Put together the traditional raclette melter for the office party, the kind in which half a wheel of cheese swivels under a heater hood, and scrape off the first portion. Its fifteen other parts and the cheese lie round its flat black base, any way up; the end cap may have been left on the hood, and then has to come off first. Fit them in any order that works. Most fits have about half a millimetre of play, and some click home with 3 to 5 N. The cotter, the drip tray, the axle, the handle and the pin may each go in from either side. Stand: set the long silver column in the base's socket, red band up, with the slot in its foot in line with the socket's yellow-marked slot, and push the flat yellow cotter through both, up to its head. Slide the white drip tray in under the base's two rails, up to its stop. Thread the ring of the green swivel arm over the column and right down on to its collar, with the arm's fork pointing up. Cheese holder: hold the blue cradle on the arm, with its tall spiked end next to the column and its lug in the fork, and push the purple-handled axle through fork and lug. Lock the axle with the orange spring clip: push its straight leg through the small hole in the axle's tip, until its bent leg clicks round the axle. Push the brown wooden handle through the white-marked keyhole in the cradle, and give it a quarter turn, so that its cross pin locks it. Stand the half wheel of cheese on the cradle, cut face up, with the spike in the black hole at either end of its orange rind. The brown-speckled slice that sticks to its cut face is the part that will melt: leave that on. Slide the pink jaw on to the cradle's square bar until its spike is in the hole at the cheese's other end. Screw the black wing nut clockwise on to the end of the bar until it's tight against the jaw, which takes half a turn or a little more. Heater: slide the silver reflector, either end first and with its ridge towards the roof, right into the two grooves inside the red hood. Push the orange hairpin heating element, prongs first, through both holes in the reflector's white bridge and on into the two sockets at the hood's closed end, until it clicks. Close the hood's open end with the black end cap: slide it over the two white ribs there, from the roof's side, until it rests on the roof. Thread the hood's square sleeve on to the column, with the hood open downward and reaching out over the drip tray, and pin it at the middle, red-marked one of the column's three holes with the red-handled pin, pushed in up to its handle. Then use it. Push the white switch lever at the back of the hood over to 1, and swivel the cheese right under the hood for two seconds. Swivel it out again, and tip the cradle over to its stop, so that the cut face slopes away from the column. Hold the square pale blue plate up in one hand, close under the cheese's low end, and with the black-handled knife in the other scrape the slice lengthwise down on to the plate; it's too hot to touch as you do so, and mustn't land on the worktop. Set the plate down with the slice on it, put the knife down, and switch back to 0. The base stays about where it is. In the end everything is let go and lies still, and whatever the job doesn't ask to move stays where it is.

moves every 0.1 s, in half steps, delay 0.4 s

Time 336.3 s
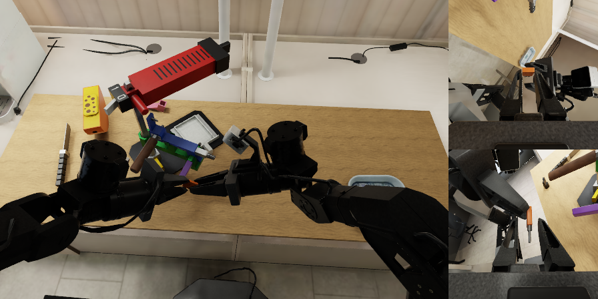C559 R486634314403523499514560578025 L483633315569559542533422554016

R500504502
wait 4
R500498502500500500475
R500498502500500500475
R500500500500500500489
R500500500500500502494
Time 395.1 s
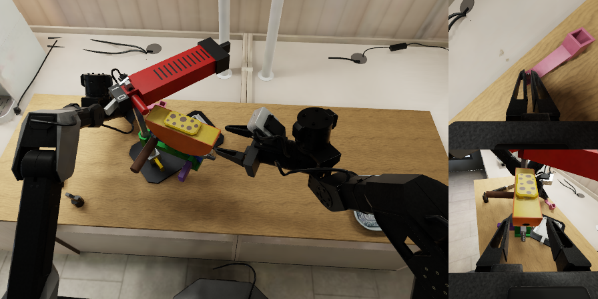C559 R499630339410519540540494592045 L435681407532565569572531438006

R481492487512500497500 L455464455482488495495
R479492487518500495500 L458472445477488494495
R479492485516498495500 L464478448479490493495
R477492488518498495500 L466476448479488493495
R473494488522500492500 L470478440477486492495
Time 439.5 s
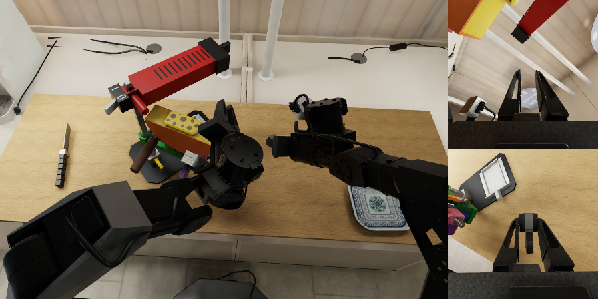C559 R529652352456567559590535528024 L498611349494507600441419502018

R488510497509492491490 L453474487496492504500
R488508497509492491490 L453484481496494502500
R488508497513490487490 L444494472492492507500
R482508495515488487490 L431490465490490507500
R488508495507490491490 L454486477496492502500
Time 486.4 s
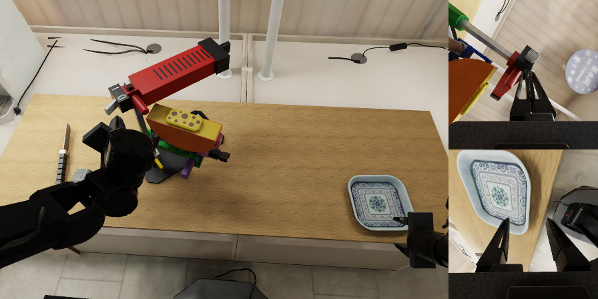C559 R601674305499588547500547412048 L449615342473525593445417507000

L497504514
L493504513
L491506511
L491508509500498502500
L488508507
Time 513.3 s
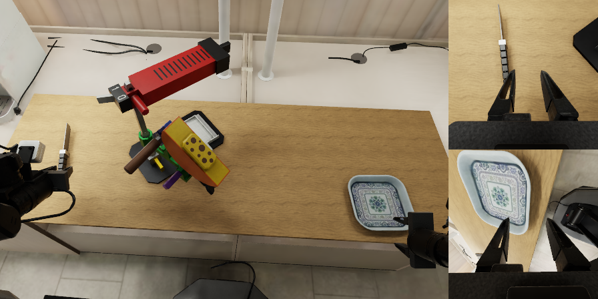C559 R601674305499588547500547412048 L401665341499565576600500501034

L477522516502494500500
L483520513
L485516511500496500500
L489512511
L489512509500496500500
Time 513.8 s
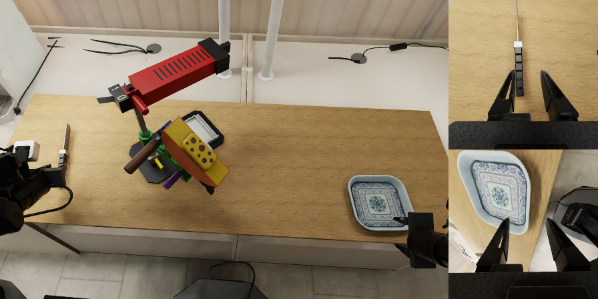C559 R601674305499588547500547412048 L393672346494564577600500508034

L488512507
L488512507500496500500
L490510507
L494506504
L496502502
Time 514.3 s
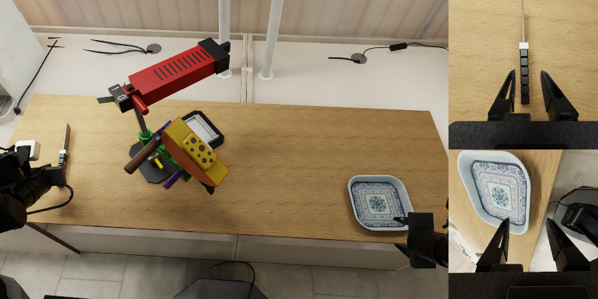C559 R601674305499588547500547412048 L390676349492564577599500510034

hold
hold
hold
hold
R500500500500500500473 L499512514
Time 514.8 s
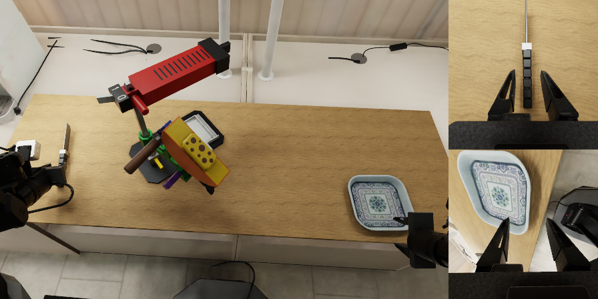C559 R601674305499588547500547412048 L390677350491564576599500511034

R500500500500500500473 L502526530
R498514506500500500485 L503534536
R497528512 L504530532
R497534510 L502522526
R494524502 L501512516
R496518504 L502504506
R499518508
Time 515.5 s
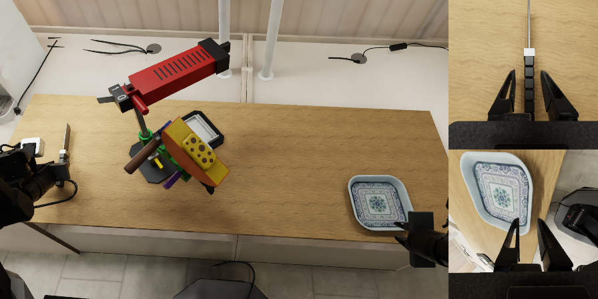C559 R602676306500588548500548412022 L389682355490564576599500512034

R498520506
R496518506
R496516506
R496516506
R498514504
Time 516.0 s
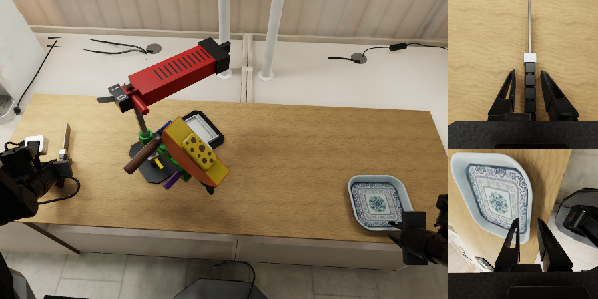C559 R601680308500588547500547412022 L388684357490564576599500512034

R498510502
R498506500
R498504500
hold
hold
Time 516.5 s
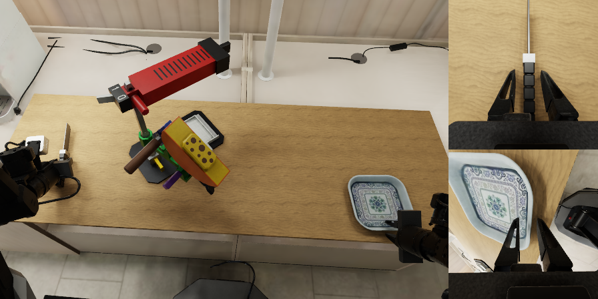C559 R601683309500588547500547412022 L389684357491564576599500512034

hold
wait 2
R500500500498498500478 L500500500500500498473
R500500500498498500478 L500500500500500498473
R500500500500500500492 L500500500500498500486
R500502496 L500500500500500500494
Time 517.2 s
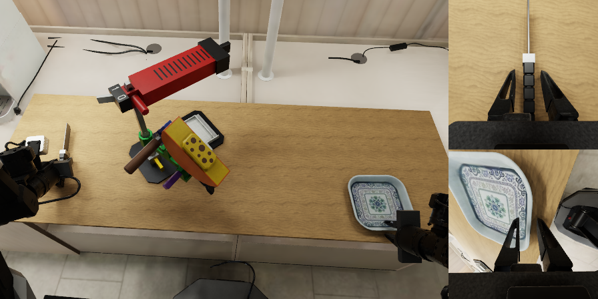C559 R601683309500588547500547412022 L389684357491564576599500512034

L500500500500500500494
L500500500500500500494
hold
hold
hold
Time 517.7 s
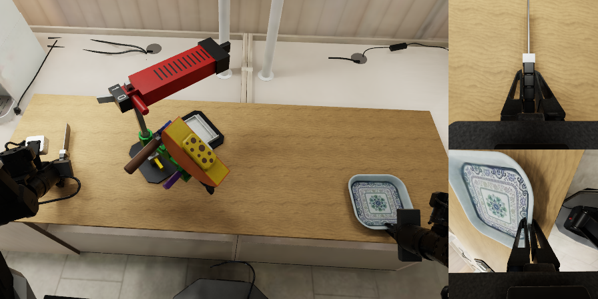C559 R601683310500588548500548412003 L389684357491564576599500512014

hold
R498474498 L496466500
R496448500500498500498 L492434501500498502490
R478446506502490502498 L486408501504494506490
R461452519508484501498 L482404501509492509490
R456452529512482501498 L482412495507492510490
R446454526510478501498 L479416491507490512490
R440456524510474501498 L475414488507488514490
R433456523510472501498 L477416486507488514490
R455466519510482501498 L483440491507492510490
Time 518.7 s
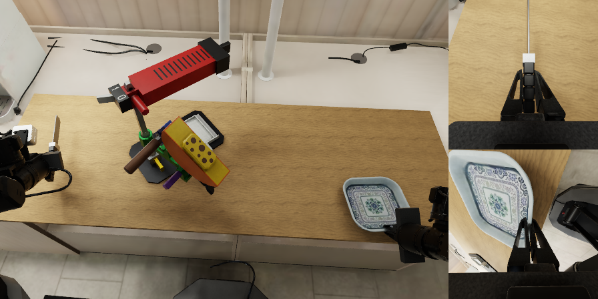C559 R596676307496590543505543410002 L387670355487565574599502516014

R451466515510482501498 L489440491505492512490
R439464510508478503498 L489432483503490514490
R426458509510472503498 L493414482507490516490
R451466513510482503498 L498434494509494511490
R450468507510482503498 L508440495507496510490
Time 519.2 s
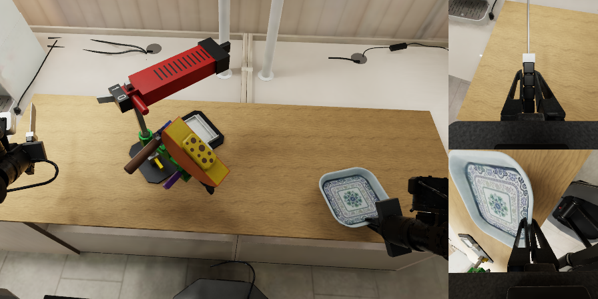C559 R582670309488590542523544413002 L382655351472563573596512526014

R438466500508476503498 L513434489505494512490
R426460497508472503498 L521414486507496514490
R448468504508482505498 L514432497509498509490
R450470500508482505498 L526442500507502508490
R439468492508476505498 L538444497503504508490
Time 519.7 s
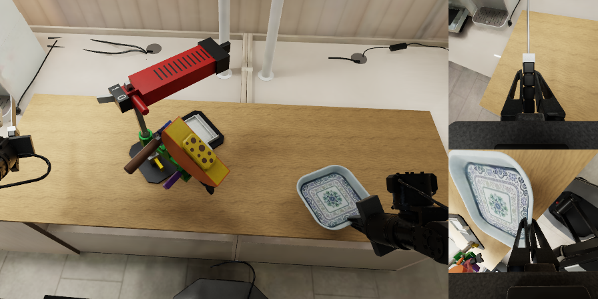C559 R571666308481590540536544418002 L382642347462559571592521532014

R427462487508472505498 L550430498507506508490
R448468496508482505498 L532440504508504503490
R449470494508482505498 L538452503506508502490
R441468484506476506498 L550454502502510502490
R428462479506472506498 L564444504504514502490
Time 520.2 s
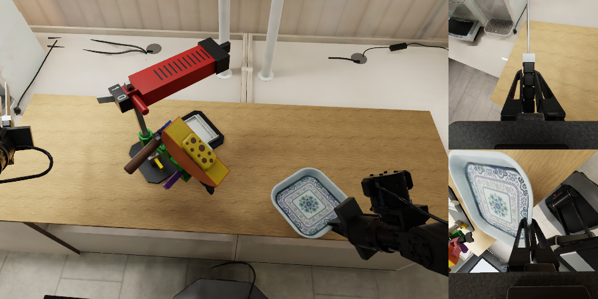C559 R557661304474589537551545427002 L388629345457555572590528532014

R449468490507482508498 L544452503506510502490
R454474495507484508498 L544460501506510502490
R449476492506484506498 L558462498502512500490
R437474490504482506498 L572456499502518498490
R456480495504486506498 L548462503504512500490
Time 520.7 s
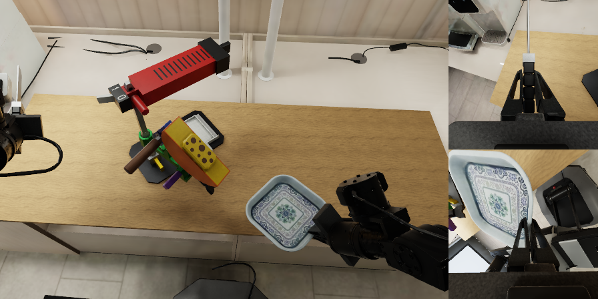C559 R545657298467589532563546437002 L399618345463554576592529525014

R476484504504494506498 L548466499504512498490
R488488507504498504498 L560470494502516498490
R488488507504498504498 L574464495502520498490
R489488509504498506498 L552470496504514498490
R489490509504498506498 L552474494502514496490
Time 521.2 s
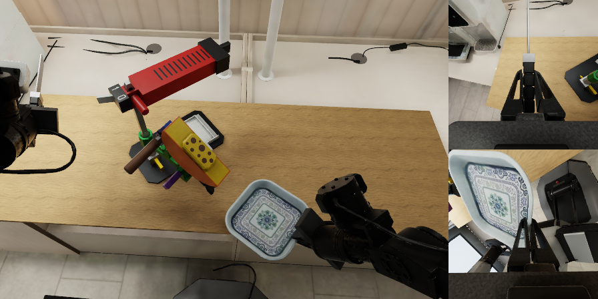C559 R537654295463588529569547445002 L413612344471555579595529515014

R492492507502500506498 L563478488498518496490
R496494504 L577474489498522496490
R498496502 L552480494500514496490
L549484491500516496490
L561484484498520496490
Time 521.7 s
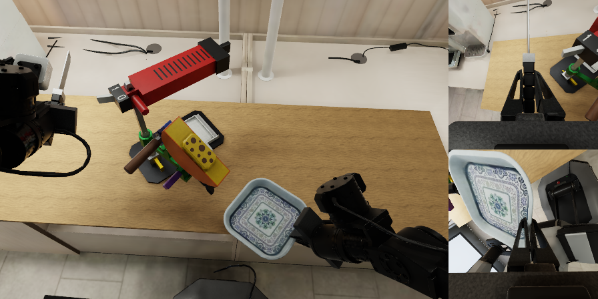C559 R535653296462588529569548446002 L427607342484557581596527500014

L577480479498524496490
L551482486500514496490
L551490484498516496490
L561492478496520496490
L574492473494524494490
